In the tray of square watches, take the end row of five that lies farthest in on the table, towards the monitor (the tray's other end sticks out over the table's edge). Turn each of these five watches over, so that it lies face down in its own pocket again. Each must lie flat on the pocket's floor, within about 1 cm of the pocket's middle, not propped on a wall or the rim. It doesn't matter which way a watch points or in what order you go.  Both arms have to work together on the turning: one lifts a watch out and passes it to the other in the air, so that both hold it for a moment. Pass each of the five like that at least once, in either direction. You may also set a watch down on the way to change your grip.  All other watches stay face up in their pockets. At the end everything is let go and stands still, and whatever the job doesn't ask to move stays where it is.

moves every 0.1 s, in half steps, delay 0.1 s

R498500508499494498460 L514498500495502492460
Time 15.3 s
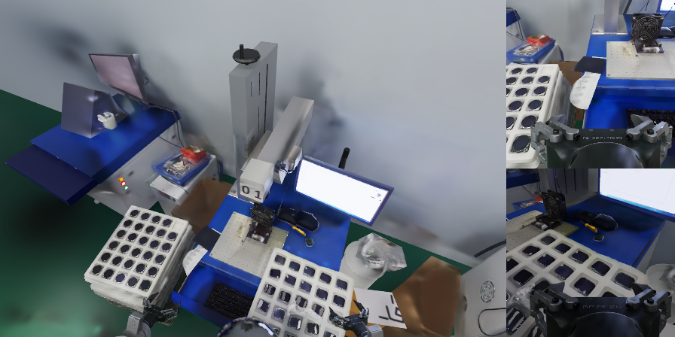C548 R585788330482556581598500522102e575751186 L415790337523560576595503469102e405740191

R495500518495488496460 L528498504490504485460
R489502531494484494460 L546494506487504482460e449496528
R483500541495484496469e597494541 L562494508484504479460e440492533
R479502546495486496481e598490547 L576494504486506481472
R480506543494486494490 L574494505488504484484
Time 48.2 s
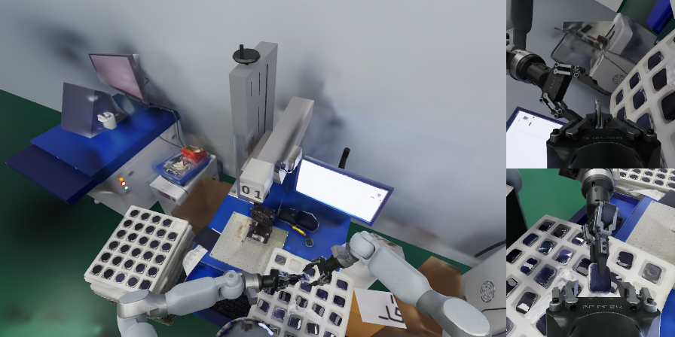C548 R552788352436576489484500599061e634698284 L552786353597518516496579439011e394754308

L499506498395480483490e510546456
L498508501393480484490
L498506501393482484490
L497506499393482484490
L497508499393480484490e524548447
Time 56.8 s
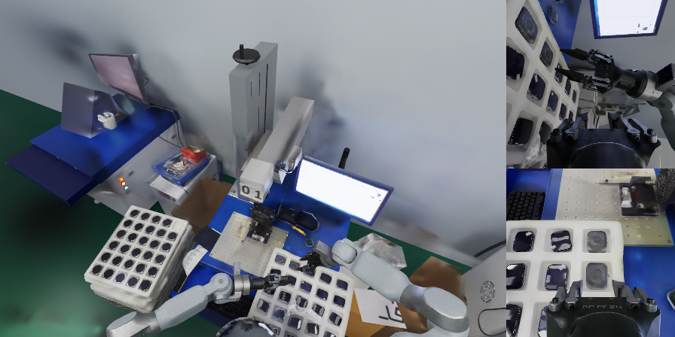C548 R553808375453586521539499592049e631704292 L541785351597517515517402504032e390761293

R541498483
R536502487
R530500491
R518498495
R517500497
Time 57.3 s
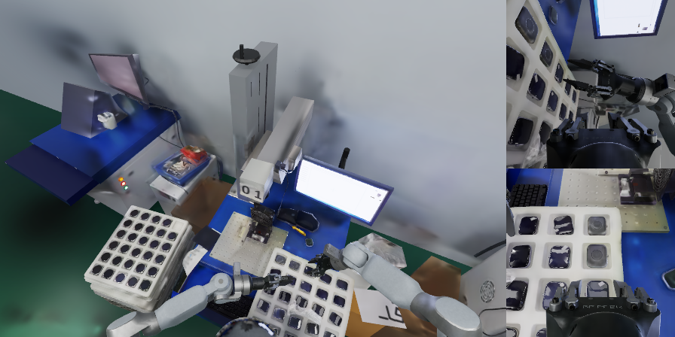C548 R561808372452585521538499592051e633703286 L541785351597517515517402504032e390761293

R516500495
R516502495
R514502496
R511500498
R511500498500502500492
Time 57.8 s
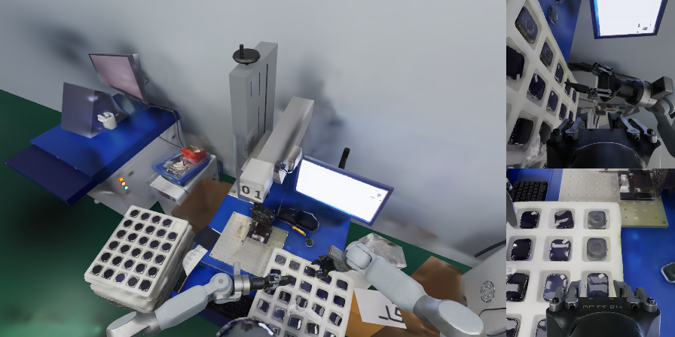C548 R563809370452585521538499592051e634703284 L541785351597517515517402504032e390761293

R511500498501502502492
R511500498501500502494
R508502497
R503502498
hold
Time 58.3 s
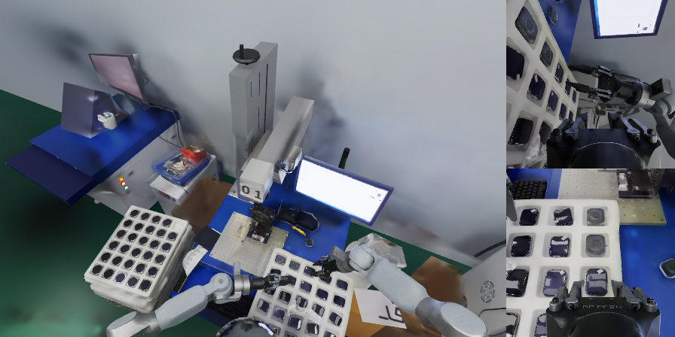C548 R565809370452585521539499592044e635703283 L541785351597517515517402504032e390761293

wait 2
R502510499499502498500
R502520499
R499526498
R500526500
R500520500
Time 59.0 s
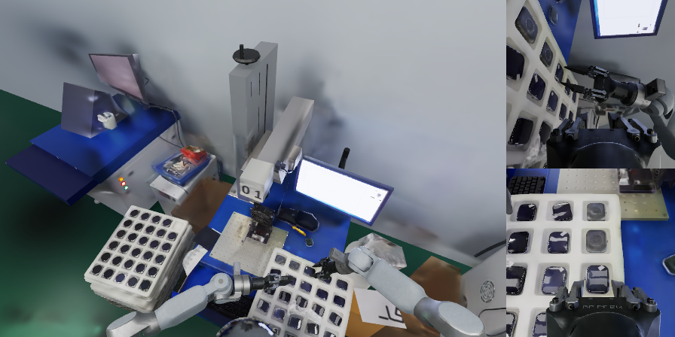C548 R565813369453585521539499592044e634704283 L541785351597517515517402504032e390761293

R500514500 Le496488512
R498508501 Le495486515
R498504501
R500502500501502502460
R500502500501502502460
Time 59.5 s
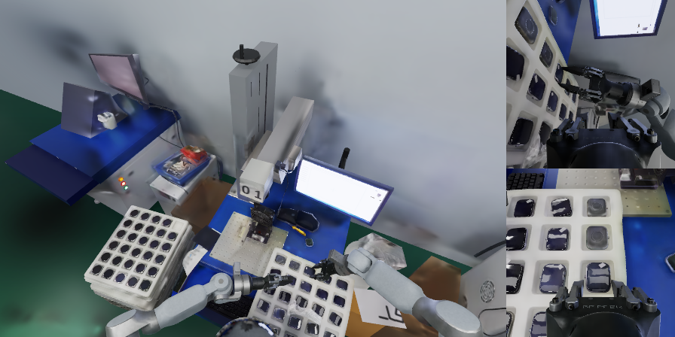C548 R565815369452585522540499592039e634704284 L541785351597517515517402504032e389759294

R500502500500500500462
R500502500500500500462
R500500500500500500462
R500490500
R500478500
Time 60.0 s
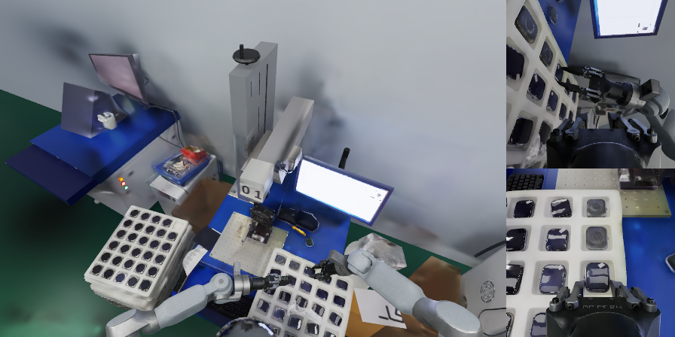C548 R565815369453585522540499592040e634704283 L541785350597518515517402504032e389759294

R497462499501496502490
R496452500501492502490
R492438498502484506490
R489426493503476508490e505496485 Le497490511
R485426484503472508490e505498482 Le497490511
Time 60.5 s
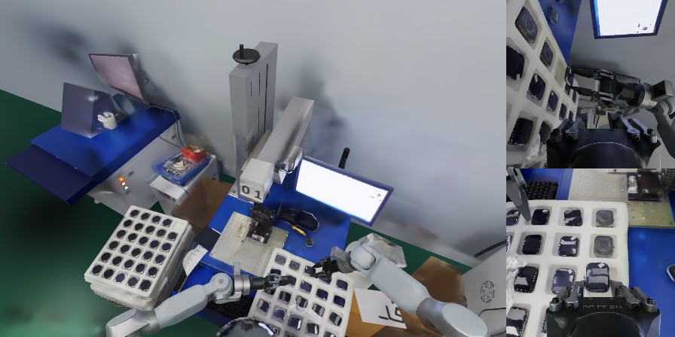C548 R564804366448584515529501596040e635702281 L541785351597517515517402504032e389759295

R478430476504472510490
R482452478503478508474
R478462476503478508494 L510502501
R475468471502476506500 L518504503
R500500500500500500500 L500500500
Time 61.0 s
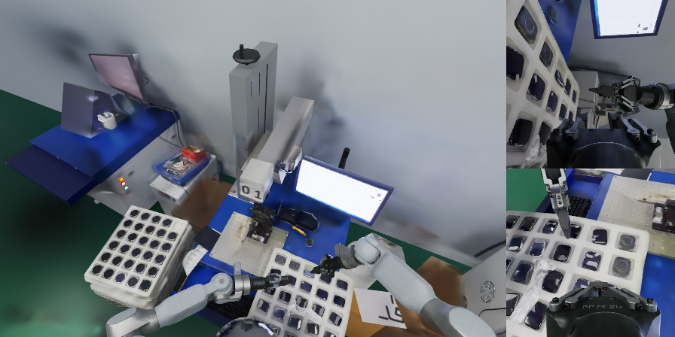C548 R559793359441580503507502600000e636701279 L543785351597517515517402504032e389759296

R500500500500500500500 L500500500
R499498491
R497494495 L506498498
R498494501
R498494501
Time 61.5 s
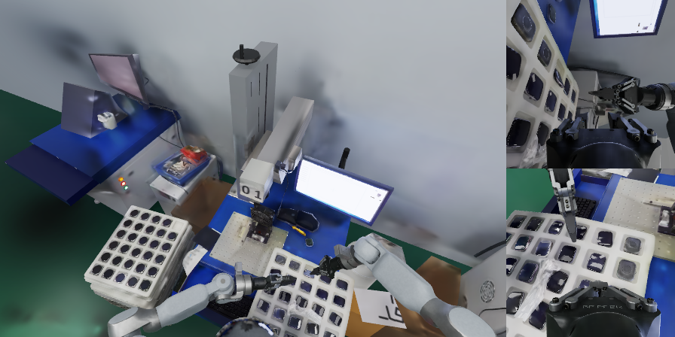C548 R559793359441580503507502600000e636701280 L543785351597517515517402504032e390759296

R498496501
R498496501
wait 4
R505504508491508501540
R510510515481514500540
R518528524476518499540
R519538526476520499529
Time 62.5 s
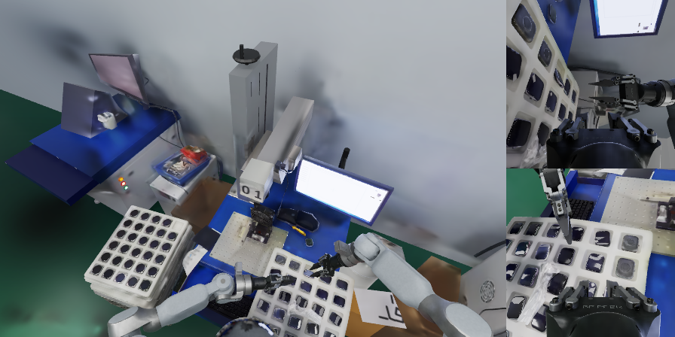C548 R560794361440580499515512598039e634701284 L543785351597518515517402504032e390759296

R518536517480516498516
R515530512483512499508
R511528510486512500500
R511528510487510499500
R509524506487508499500
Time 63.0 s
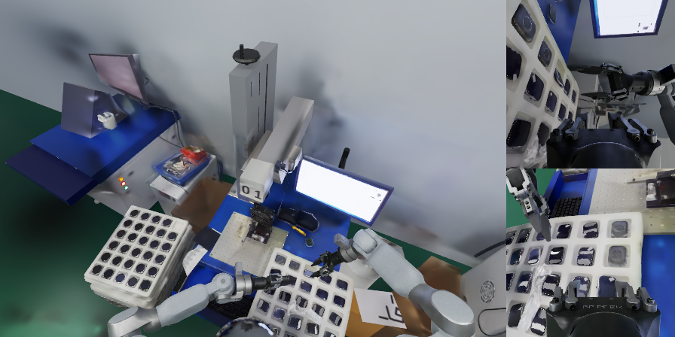C548 R563801365440580494525526593055e631704291 L543785351597518515517402504032e390759296

R506520506490508499500
R507514503493506500500e496514505
R506514501492506498500
R502514503490508499500
R500514504488510500500
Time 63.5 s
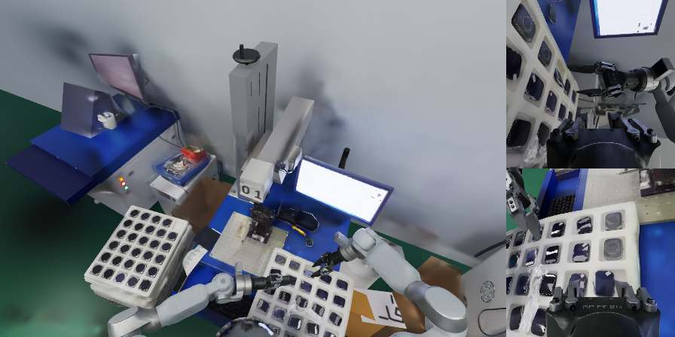C548 R563804366440579491531533589055e630706294 L543785351597518515517402504032e390759296

R505514504488510500500
R504510502493506500500
R503506501
R502504499
R501504497
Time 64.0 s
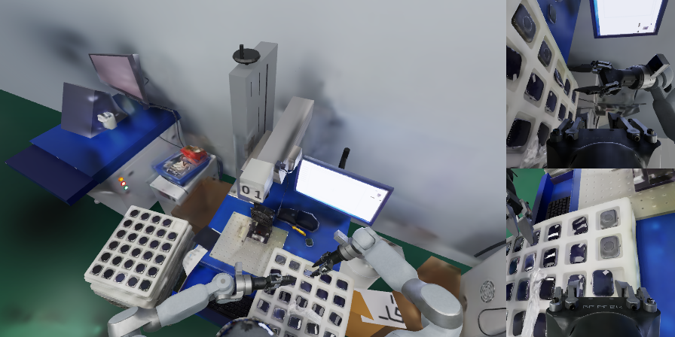C548 R564805366439579490535538586055e628707296 L543785351597517515517402504032e390759296

R501504497
R501504497
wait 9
R500514504500496504490
R502530506501492509490
R504534502502496506492
R506530501
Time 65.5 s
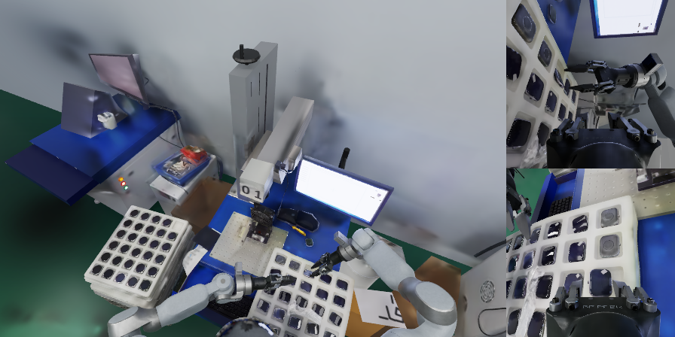C548 R564810367436576489530538587046e627709298 L543785351597517515517402504032e390759296

R500520500
R497514499
R498506497
R499504498
R500502500500500500460
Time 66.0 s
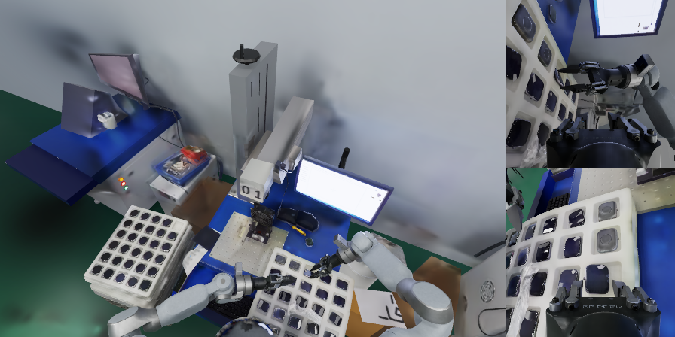C548 R564813366436576489531538587046e626711299 L543785351597517515517402504032e390759296

R500500500500500500460
R500498500500500500462
R500498500500500500462
R500500500500500500462
R500488500
R500478500
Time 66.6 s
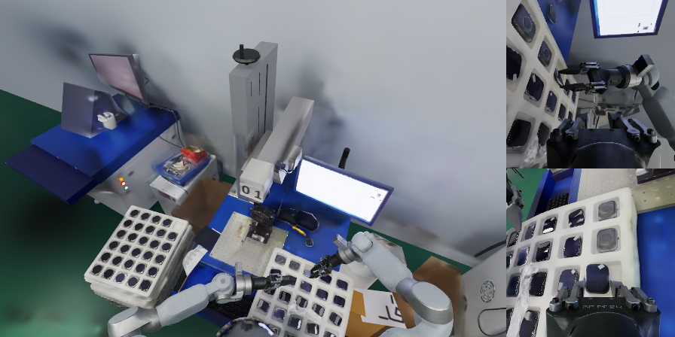C548 R564813366436576489531538587040e627710298 L543785351597517515517402504032e390759297

R500464500503496501490 Le496490509
R499458498506492501490 L497500499e494490509
R495446496514486503490 L493500500
R490436492519478504490 L493500500
R482430478522474505490 L494498499
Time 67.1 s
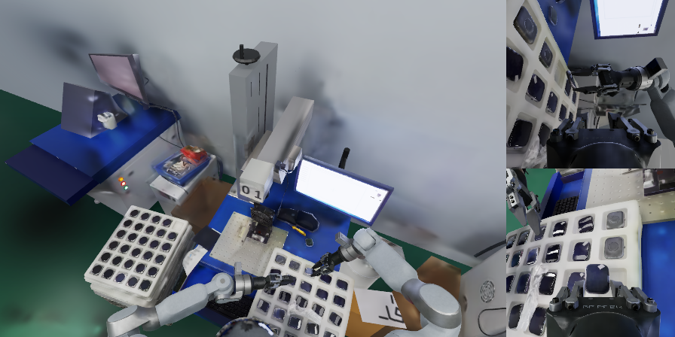C548 R563802365437577489522531592040e629707295 L542785351597518515517402504032e389757297

R475432471524472504490 L495498496
R481454477517482504490 L497498495
R475466475515482505490 L510500496
R475474471517480504490 L519500497
R474472474517480504490 L519502497
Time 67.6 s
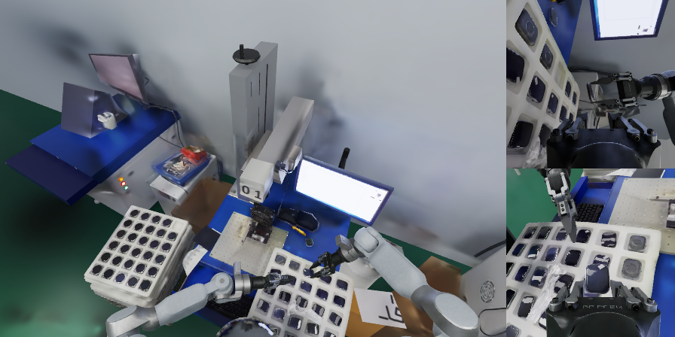C548 R558792358436576489503516599040e633703288 L543785351597517515517402504032e389758297

R477480479515482502490 L522506501
R480486484515484502490 L524506504
R483490485514486503490 L524504504
R488492489511490503490 L518504505
R491494494506494501490 L511504503
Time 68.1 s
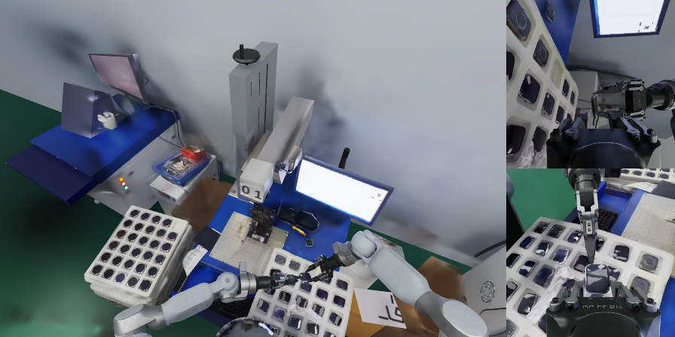C548 R554789353436576490490505599040e634702284 L548786352597517515517402504032e394760299

R493494497506494501490 L510504501
R494494499506494501490 L510504501
R492494498506494501490 L513504501
R493494497507494500490 L513504501
R494496499506496501490 L510502501
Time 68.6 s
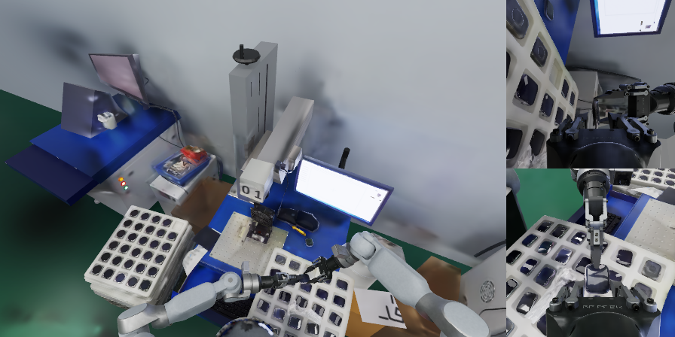C548 R552789352436576490485501599040e634702283 L551786352597517515517402504032e396761300

R498496501 L506502501502500499492
L504502502503500501492
L503502501501500502470
L503500498500502500474
L503498498500502500484
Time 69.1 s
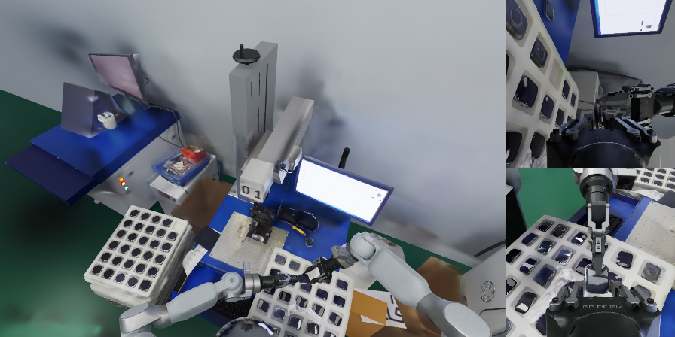C548 R552788352436576490484500599040e635702283 L551787353597518515517402504011e397762301

L502498496500502500489
L502498496500500500489
L501498494500500500490
L501498497
hold
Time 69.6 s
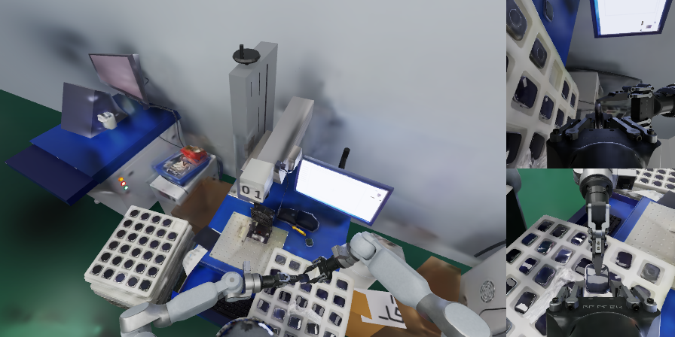C548 R552788352436576490484499599040e635702283 L551787353597518515517402503011e397761301

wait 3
R498500501500500500523
R498498501500500500523
R500500500500500500520 L501500497531506504490
R500500500500500500507 L498502504563510510490
L497504507587514514490
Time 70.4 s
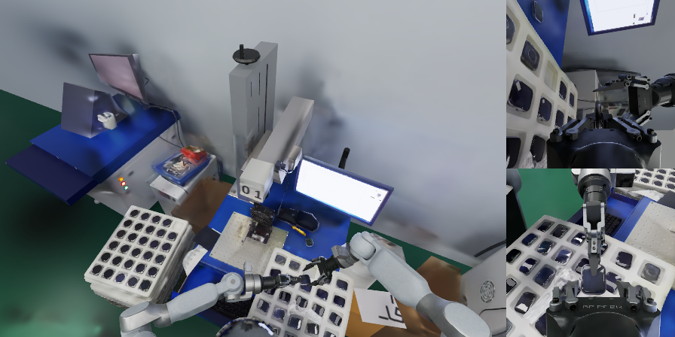C548 R552788352436576490484500599061e635702283 L552786351597517514520404480011e396760302

L496502509602516516490
L497502507608518517490e496488512
R501500502 L497500507608518517490e497492507
L498496508606518514490
R499500503 L499496506607518516490
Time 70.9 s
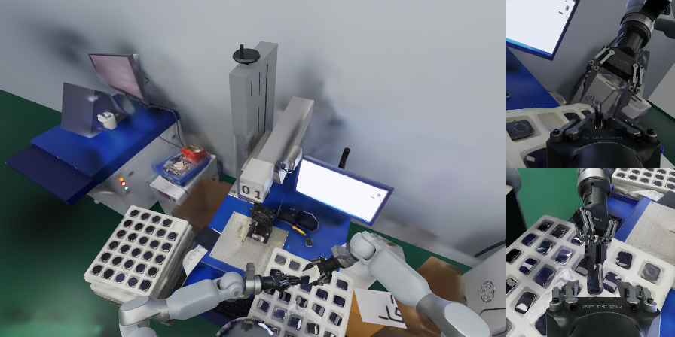C548 R552788352436576490484500599061e635702283 L552787352597518515520468407011e395756306

L496500505608518517490
L498496501607518516490e496488509
L499496503607520516490e498494504
L499496503606520514490
L498494504607518516490
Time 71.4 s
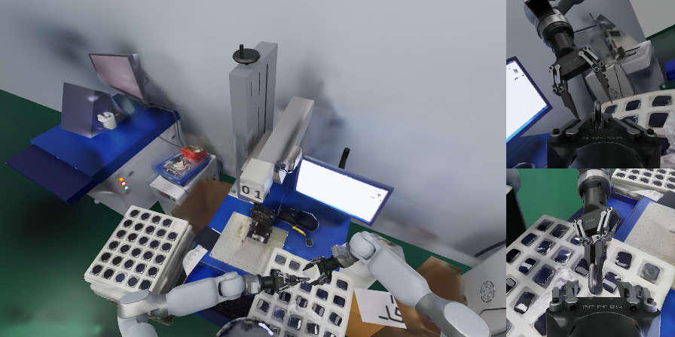C548 R552788353436576490484500599061e635702283 L552787352597518515500564423011e394752310

L497498502607518516490
L500498500601520514490e499494506
L499500503597518515490e499498503
L498500504552508507490
L498500504513500501490
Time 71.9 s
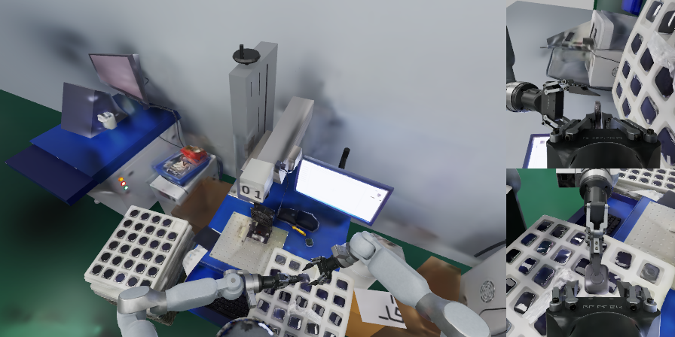C548 R552788353436576490484500599061e634702283 L552787352597517516483598496011e394749313

L498500504
L499500506
L497500507
L497500507
L498500504
L498502504
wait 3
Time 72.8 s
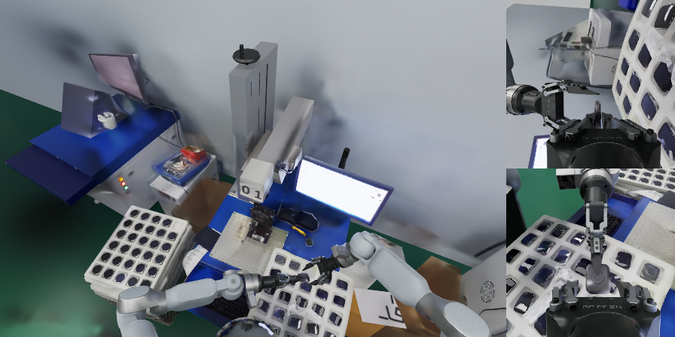C548 R552788353436576490484500599061e634702283 L551787353597517516483598497011e394749313

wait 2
R501500502500500500493
R502500503500500500493
R501500502500500500460
R500500500500500500460
R500500500500500500460
R500500500500500500461
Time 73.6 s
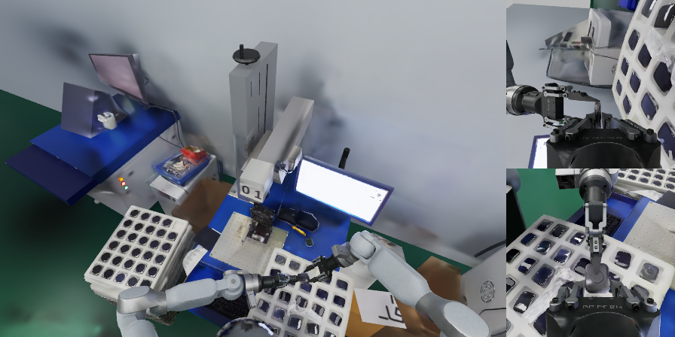C548 R552788353436576490484500599040e634702283 L551787353597517516483598497011e394749313

R500500500500500500461
R500500500500500500461
L500498500500500500523
L500498500500500500523
R507504507499502498490 L483496496500500500519
R514506515501506497490 L468494494500502500506
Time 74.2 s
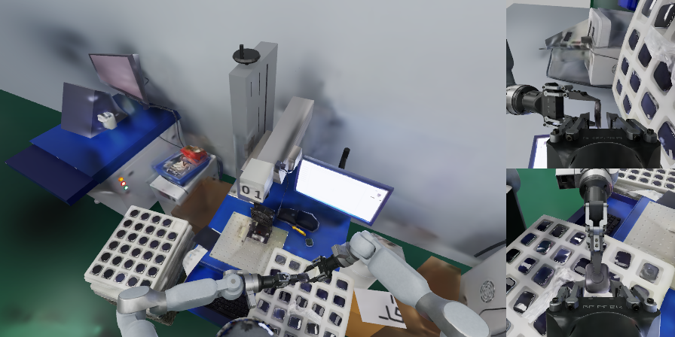C548 R553788353436576490484500599040e634702283 L550787353597517517483599497032e392748312

R527514528500516496490 L459492491
R537520540500524493490 L459490488
R540534545500526493490 L472490489
R538544545500526493490 L486494490
R533544538498522494490 L495496489
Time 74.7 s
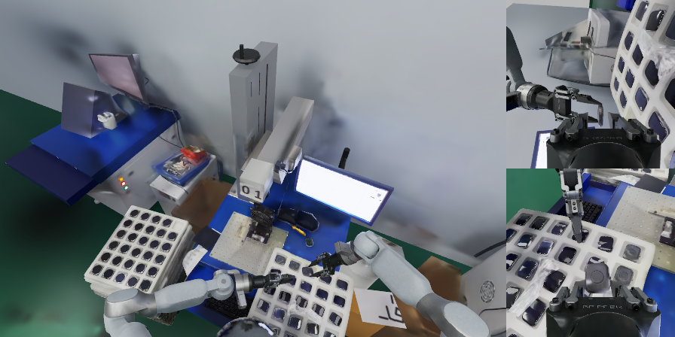C548 R560794363439579502503500600040e634703283 L542785352597517517483598497032e386745309

R523542528498520494490 L497498492
R517540523498522494490 L500500493
R512536511498520494490 L501500494
R506524506500512496490e502514492 L501500494
R502520503501512497490e503514489
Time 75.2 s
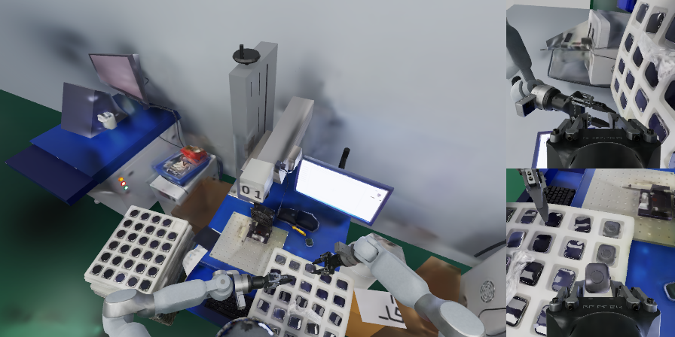C548 R564803368444582511519500598040e634705283 L541785351597517516483598497032e386744308

R502518506501516497490
R503516501500514496490
R501512502500510496490
R500508500499508498490
R500510500499510498490
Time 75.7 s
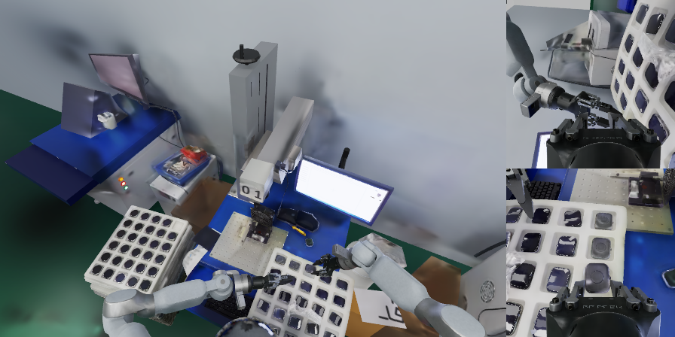C548 R565806369448584516529500596040e635706281 L541785351597517516483598497032e386744308

R501512502501512497490
R500512500501512497490
R499508498501510497490
hold
hold
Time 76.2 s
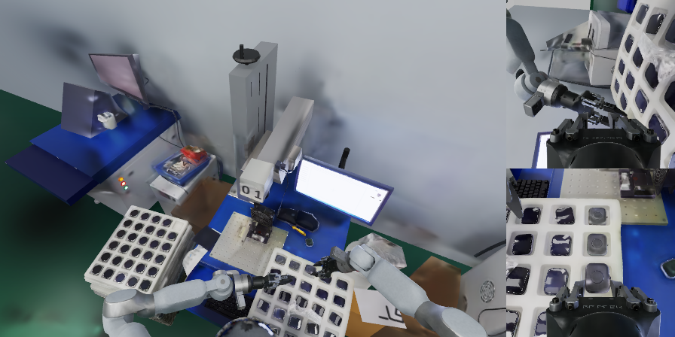C548 R565809369452585520537499593040e635707280 L541785351597517516483598497032e386744308

hold
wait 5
R500510500
R498520501
R500526500
R502528499
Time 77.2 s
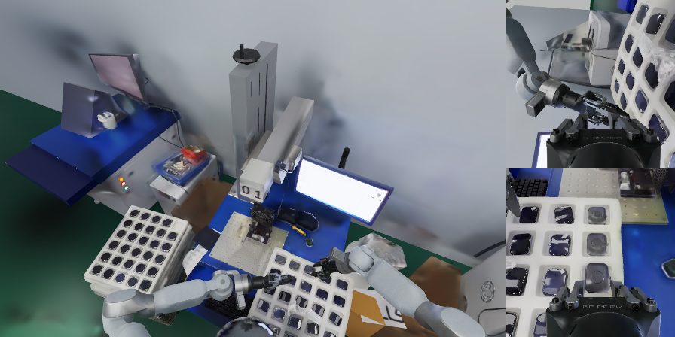C548 R565811370452585521538498593040e635708281 L541785351597517516483599497032e386744308

R502522499
R501516497
R500510500
R502508499
R502504499500500500514
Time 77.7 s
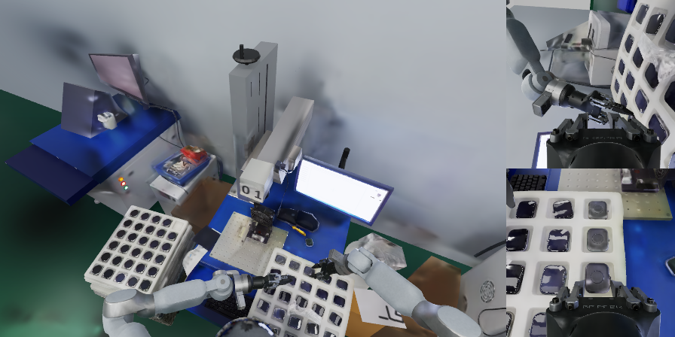C548 R565814370452585521538499593040e635709282 L541785351597517516483599497032e386744308

R502502499500500500506
hold
R502500499
R502492499
R502484499
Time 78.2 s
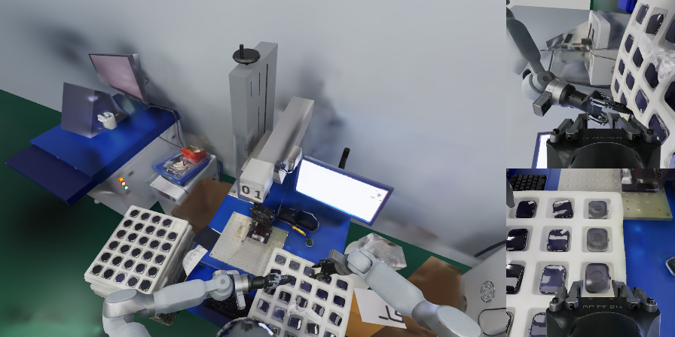C548 R565814370452585521538498593046e635708281 L541785351597517516483599497032e386744308

R503474498
R505468497
R524470492500502500506
R538476485500506500506
R548488482500508500505
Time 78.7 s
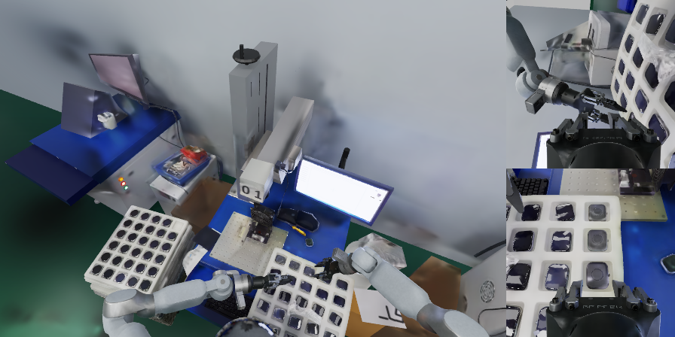C548 R570809368452585522540499592050e636706277 L541785351597517516483598497032e386744308

R543496482500508500500
R535500485
R526502486500504500500
R517502489e503508482
R514504491500504500500e503508482
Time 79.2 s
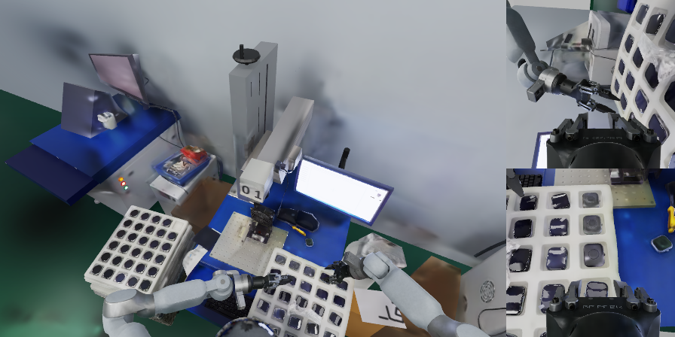C548 R578809364453585524544499590051e638705269 L541785351597517516483598497032e386744308

R512502493500506500500
R513502494
R511500495500504500500
R508500497
R508500497500504500491
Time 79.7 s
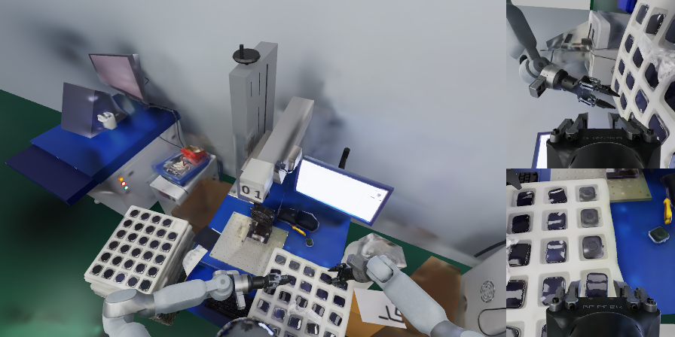C548 R581809363454585526548499588051e639706266 L541785351597517516483598497032e386744308

R508500497500506500491
R508502495500506500494
R504502495
hold
hold
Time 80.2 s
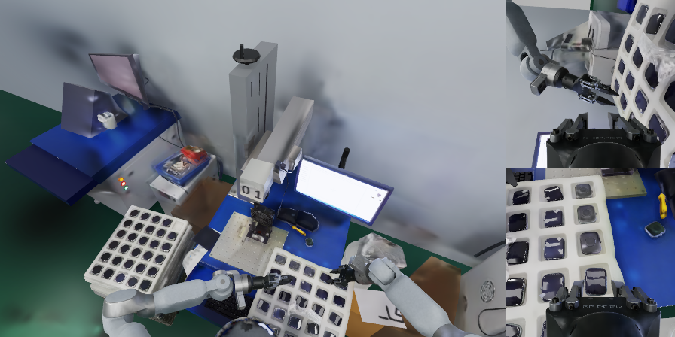C548 R583809362455585528551499586043e639706264 L541785351597517516483599497032e386744308

hold
R500508500500504500500
R500518500500508500500
R500524496
R498526494
R500520500
